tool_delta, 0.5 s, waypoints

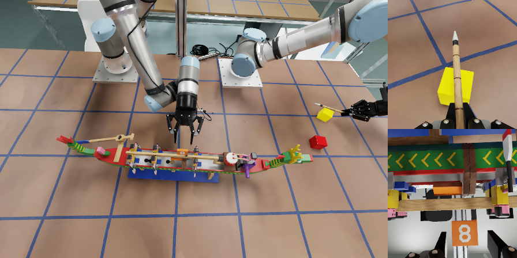R -3 509 241, -4 26 -96, 100 0 -5, 49. L 814 634 489, -65 71 26, 37 1 93, 10. Camera 706, 6 86 50, 100 -6 0

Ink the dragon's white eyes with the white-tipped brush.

R500500501500499500499 L495500507500500500490
